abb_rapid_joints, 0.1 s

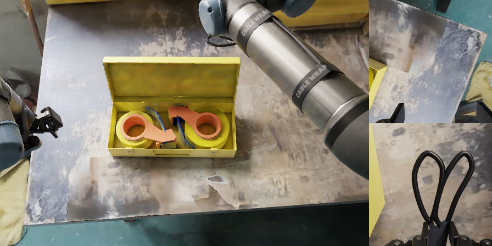R joints -70 -116 -78 -76 90 -55, 674 -204 184, 0 0 -100, 96 -27 0, 29. L joints -68 -81 -116 -72 90 -175, 431 334 201, 0 0 -100, -28 96 0, 88. Camera 83 23 957, 42 -4 -91, -13 -99 -1
T_ROB_R: MoveAbsJ [-70.3,-116.3,-77.8,-76.0,89.9,-55.2], vmax, fine, tool0;
T_ROB_R: g_MoveTo 28.6;
T_ROB_L: MoveAbsJ [-68.2,-81.5,-116.3,-72.1,89.9,-174.9], vmax, fine, tool0;
T_ROB_L: g_MoveTo 87.6;

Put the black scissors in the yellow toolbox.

T_ROB_R: MoveAbsJ [-62.7,-110.5,-76.7,-82.9,89.9,-51.4], vmax, fine, tool0;
T_ROB_R: g_MoveTo 0.5;
